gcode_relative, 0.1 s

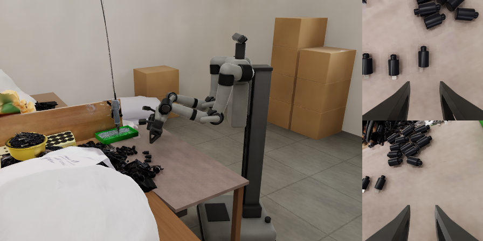R 576 15 98, 56 50 -66, 36 -87 -35, 28. L 557 179 86, 38 1 -92, 4 -100 1, 34. Base. Camera 474 1868 822, -5 -94 -34, -100 5 0

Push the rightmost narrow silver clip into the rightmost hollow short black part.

T1 G91 G1 X0.0 Y0.0 Z0.0 A0.0 B0.0 C0.0 S29.1
T2 G91 G1 X-0.4 Y0.4 Z0.1 A0.0 B0.0 C0.0 S35.8
